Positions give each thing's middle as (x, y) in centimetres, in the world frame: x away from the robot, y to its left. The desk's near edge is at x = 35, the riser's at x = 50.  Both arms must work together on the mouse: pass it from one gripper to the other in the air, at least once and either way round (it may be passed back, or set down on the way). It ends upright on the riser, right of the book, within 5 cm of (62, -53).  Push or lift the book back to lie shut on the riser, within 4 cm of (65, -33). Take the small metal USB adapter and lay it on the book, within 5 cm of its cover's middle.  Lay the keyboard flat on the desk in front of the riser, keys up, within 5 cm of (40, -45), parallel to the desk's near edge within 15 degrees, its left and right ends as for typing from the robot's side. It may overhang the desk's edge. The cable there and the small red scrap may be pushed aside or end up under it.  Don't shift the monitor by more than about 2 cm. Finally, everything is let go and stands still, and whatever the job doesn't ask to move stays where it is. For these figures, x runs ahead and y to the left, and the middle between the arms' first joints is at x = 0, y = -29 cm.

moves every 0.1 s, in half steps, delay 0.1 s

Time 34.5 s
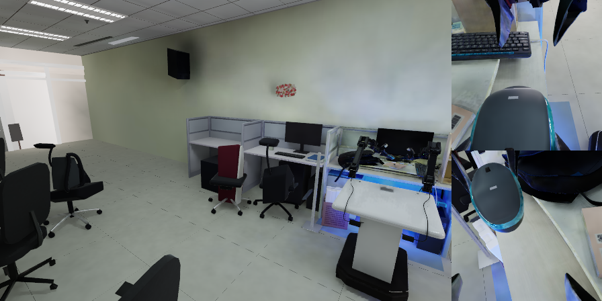C514 R978673835443536574582525551075 L954670858571544444438500422059

R530518466492522533500
R530516466492522533500
R528518467493522535500
R530520466493522535500
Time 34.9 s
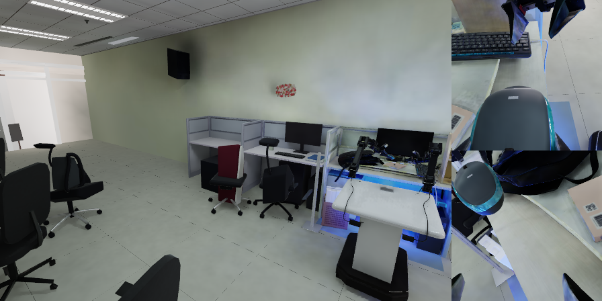C514 R985678828450530581582545534074 L954670858571544444438500422059

R531520467492522533494
R531518467492522533494
R530520466492522533494
R530520466492522533500
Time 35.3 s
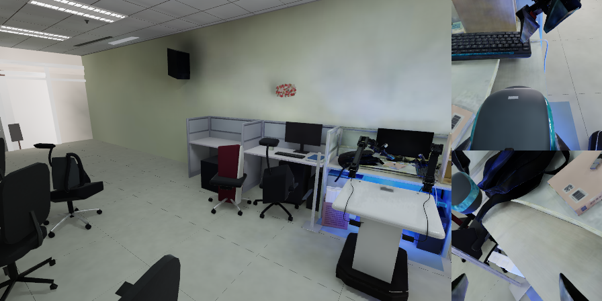C514 R991683821459526587575564517067 L954670858570544444438500422059

R531520465494522532500
R531520465494522532500
R531522465492522533500
R528524464492522533500
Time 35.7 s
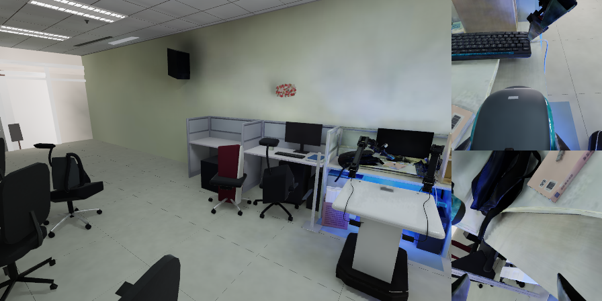C514 R998687814469523592562579501066 L954670858570544444438500422059

R528524464492522533493
R531526465492522533493
R531528465492522533495
R530528466491522532500
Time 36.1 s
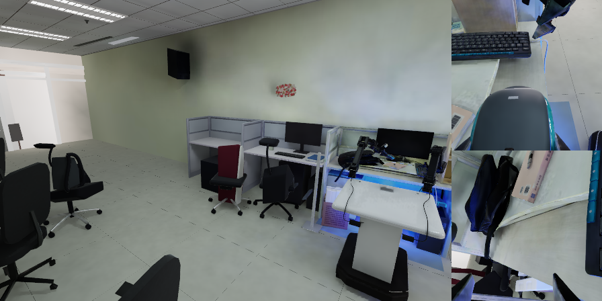C514 R999692806480523595543590487058 L954670858570544444438500422059

R527528470491522532500
R527532473489522533500
R525536479489524533500
R522536486489526533500
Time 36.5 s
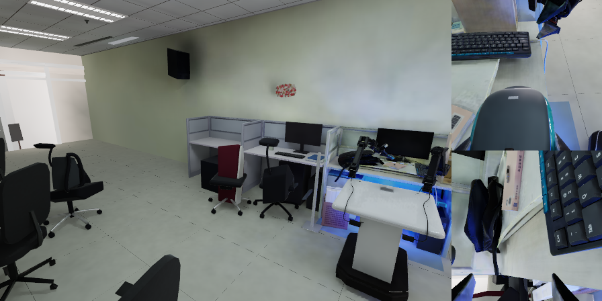C514 R999697801489526596520595476058 L954670858570544444438500422059

R523536491489526533500
R524536492489526533500
R521534492490524530500
R517530493492520526500
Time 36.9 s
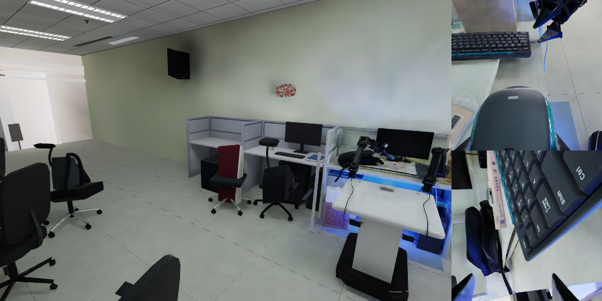C514 R999704799498532595496595468058 L954670858570544444438500422059

R514524492494518519500
R509516496497510512500
R508514497497508510500
R509516496496510511500
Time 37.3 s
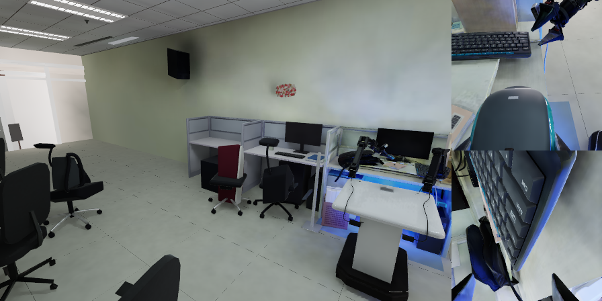C514 R999707798502534594484593467058 L954670858570544444438500422059

R509518496494512512500
R509518496495512514500
R509520496495510514500
R505514496496506508500
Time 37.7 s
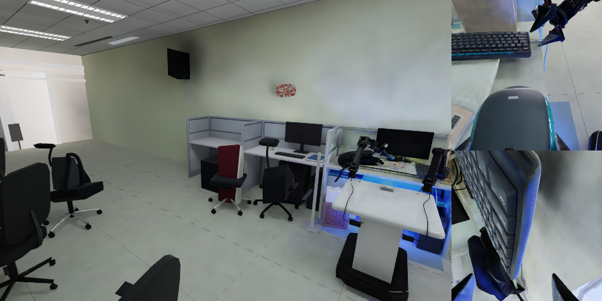C514 R999709798506537593474590465058 L954670858570544444438500422059

R503508498
R502506499
R502504499
R502504499
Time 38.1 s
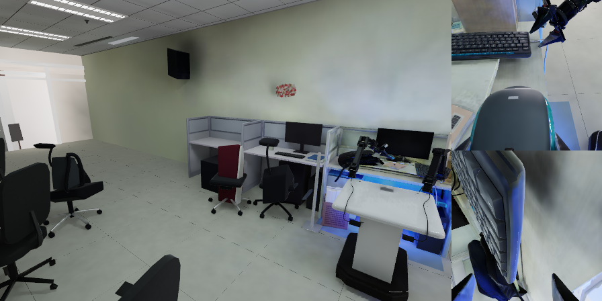C514 R999710798507538592473590465058 L954670858570544444438500422059

R500504500
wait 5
R513504518506504495500
R524506532511508494500
R529500536514510492500
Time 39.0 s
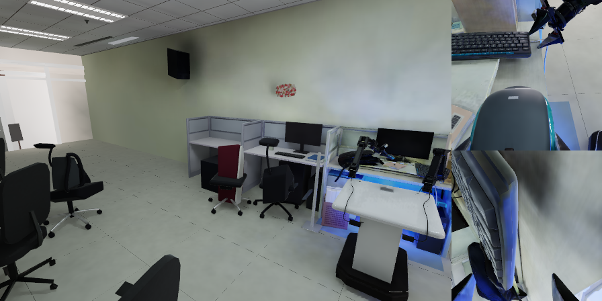C514 R999712800509536593472590467058 L954670858570544444438500422059

R521492522510508493500
R517492517508508494500
R516496518506506495500
R514498519506506495500
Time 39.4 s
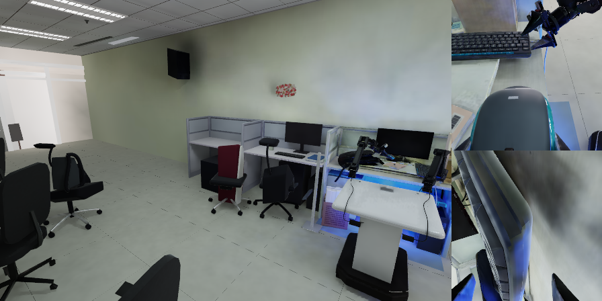C514 R999712804514532594474593473058 L954670858570544444438500422059

R513496518506506495500
R512496516506506495500
R512496513506504495500
R512496513505504496500
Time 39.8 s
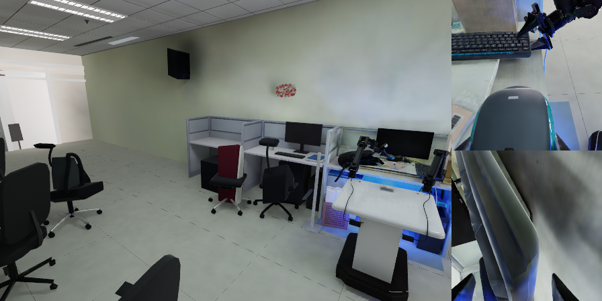C514 R999713807518528594476594476058 L954670858570544444438500422059

R511496512506504498500
R506496508504502499460
R502496503502502499460
R501496502502500499460
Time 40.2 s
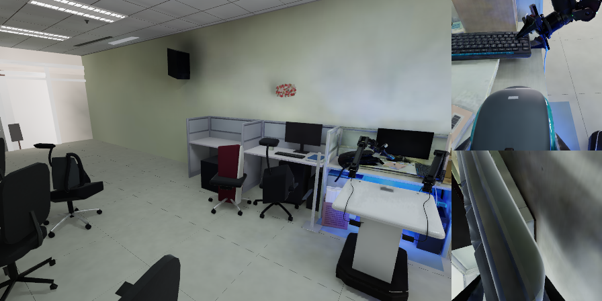C514 R999712808520525595477595479024 L954670858570544444438500422059

R499502498498500501476
R496512498498502507480
R496512498498502507480
R497510500498502507480
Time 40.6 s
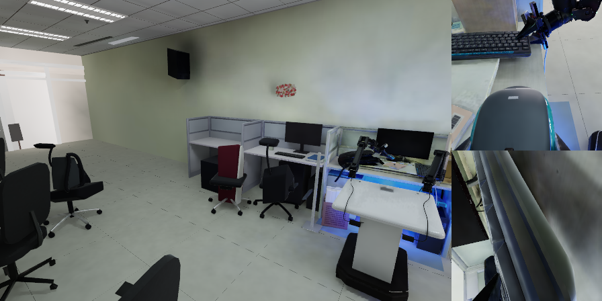C514 R999711809520524595480596480020 L954670858570544444438500422059

R497510500498502507490
R494510499498500507490
R496510498498500507490
R497508500498500507490
R497508500498500507490
R497508500498500507490
R497508500498500507490
R497508500499500506490
R497508500
R497508500
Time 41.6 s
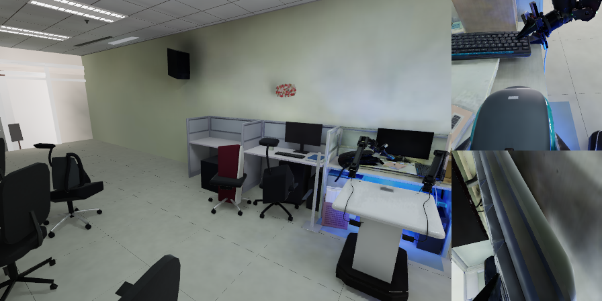C514 R999711809520524595480596480020 L954670858570544444438500422059

R497508500
R497506500
R497506500
R473502490499504506490
R447496482498508507490
R433494480499512506490
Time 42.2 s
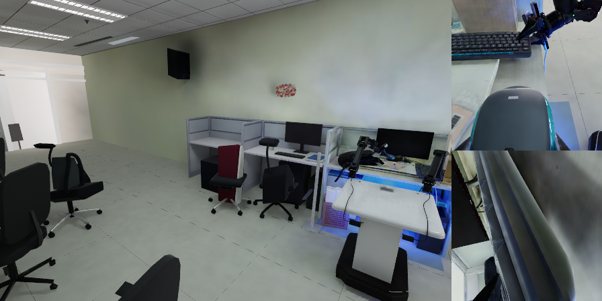C514 R999710808523525594479596480020 L954670858570544444438500422059

R431496487500514503490
R432496498501518502490
R434494504501522502490
R436494507504524502490
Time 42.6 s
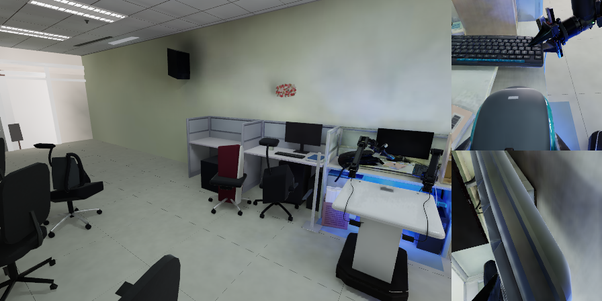C514 R999710808533526591476595481021 L954670858570544444438500422059

R440494509504524502490
R444494512504526502490
R445496513504528502490
R446496515504530502490
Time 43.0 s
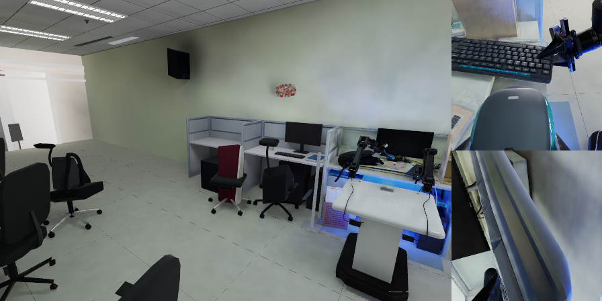C514 R994710812545526585473595485021 L954670858570544444438500422059

R449496515504530502490
R475496506504522502490
R479496505504520502490
R474494509505520504490
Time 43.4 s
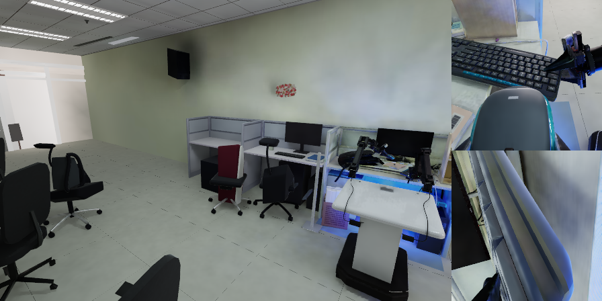C514 R986711816556526579472595488021 L954670858570544444438500422059

R472494509505520504490
R485494503505512504490
R488492504508510504490
R485492506509510506490
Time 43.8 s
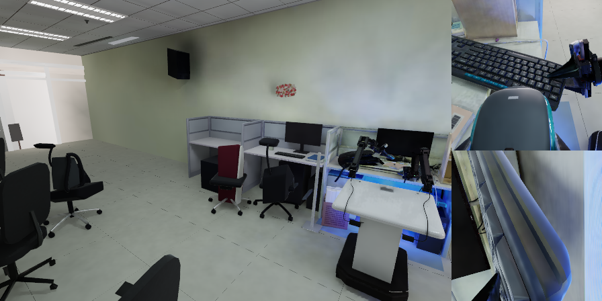C514 R981711817563527573471595489021 L954670858570544444438500422059

R483492507509510506490
R484492509509506506490
R484490509509506506490
R484490512511504504490
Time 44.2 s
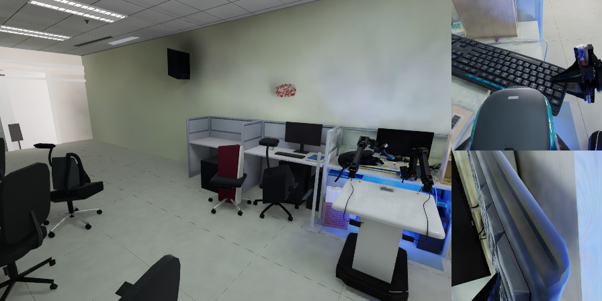C514 R978712818568527568472595490021 L954670858570544444438500422059

R484490512512504506490
R484488512512502506490
R486490511510498507490
R491488512510496507490
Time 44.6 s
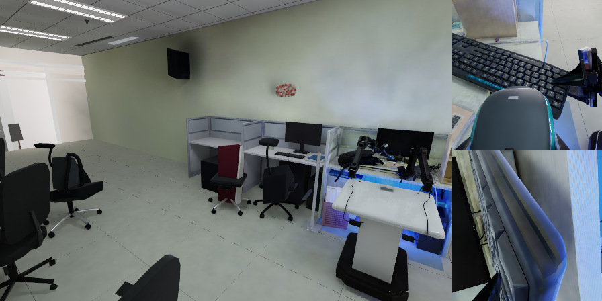C514 R977712818571527565472596491020 L954670858570544444438500422059

R491488512510494507490
R491488512510494507490
R491490512512494506490
R491490512512494506490
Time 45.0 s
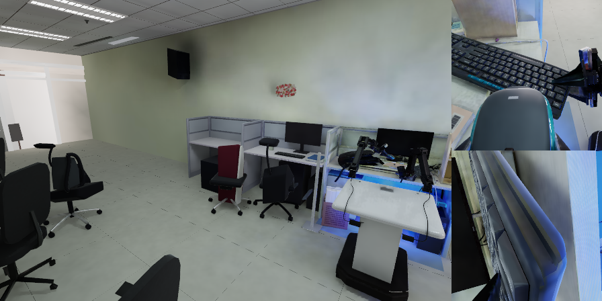C514 R977712818571527565471595491020 L954670858570544444438500422059

R492488513510494507490
R492490513509494506490
R491492512506494505490
R491494512505494504490
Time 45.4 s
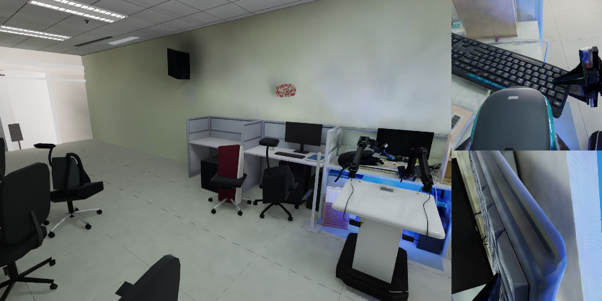C514 R977711818571526566470595494020 L954670858570544444438500422059

R493498510502494503490
R494498509
R493500508
R493500508
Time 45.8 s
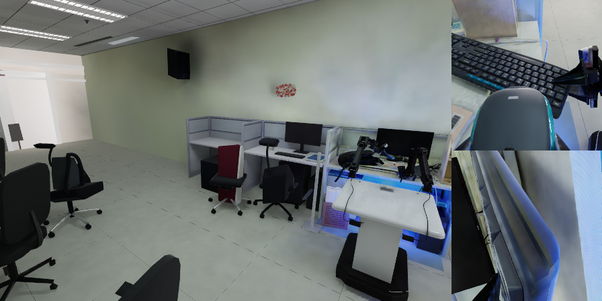C514 R977710818570526567469595496020 L954670858570544444438500422059

R495500506
R494502505
R494502505
R494502505
R494502505
R494502505
R495502504
R495502504
R495502504
R495502504
R495504504
R495504504500498500536
R495502504500498500536
R518492487500512493527
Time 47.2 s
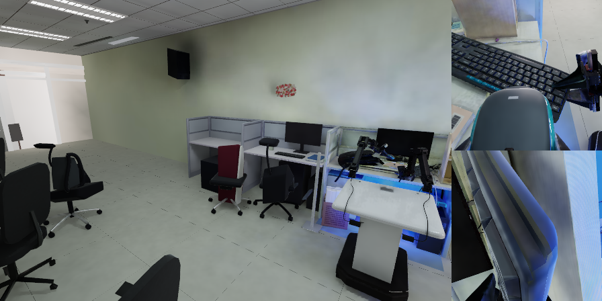C514 R969713823556531577463592490048 L954670858570544444438500422059

R552484466500532483508
R551484468500532483500
R543484471501530484500
R535486474501526487500
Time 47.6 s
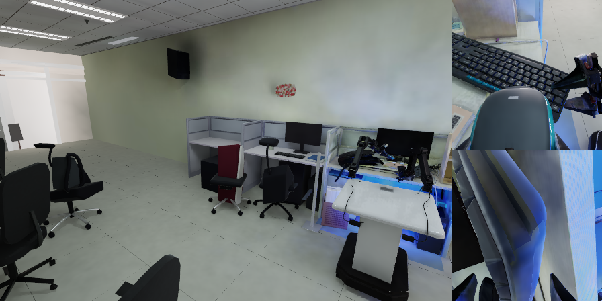C514 R972712822560529574465593491055 L954670858570544444438500422059

R512488462488512491500
R486488448478500494500
R472494441469490495500
R469500441465488496500
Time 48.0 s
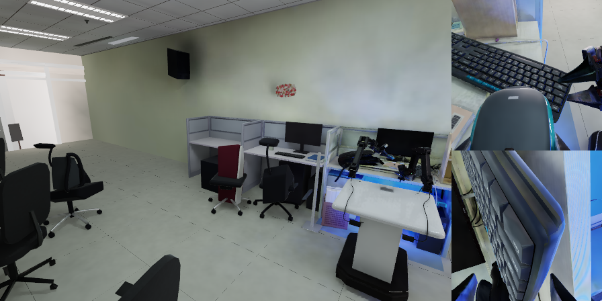C514 R969709815558536573467593481055 L954670858570544444438500422059

R492504429469482495500
R517504418475478496500
R522502446484488495500
R527500453488488494500
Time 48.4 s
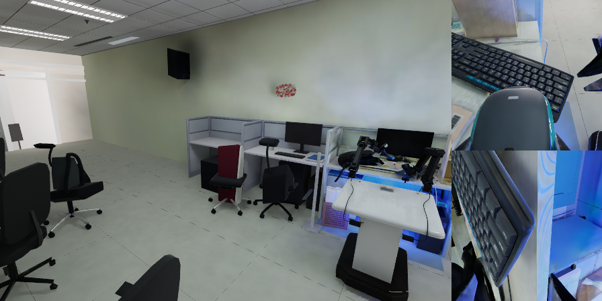C514 R967709804546548575470588462055 L954670858570544444438500422059

R541500440488482494500
R538500444490484493500
R547504463491478492500
R567504470494474489500
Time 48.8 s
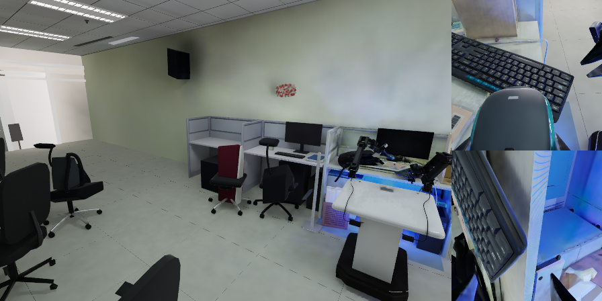C514 R974709795535551579475586456055 L954670858570544444438500422059

R552502479497478490500
R547500493498476491500
R564502500500476493500
R562492507506478491500
